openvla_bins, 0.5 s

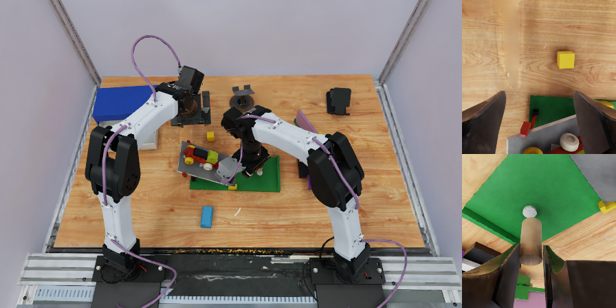R 83 30 1011, 2 54 84, -69 -61 40, 23. L -121 -103 1049, 3 0 100, 100 -5 -3, 69. Camera 958, -2 -52 -85

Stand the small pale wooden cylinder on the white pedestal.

126 128 129 128 127 127 0 127 128 138 124 126 125 195
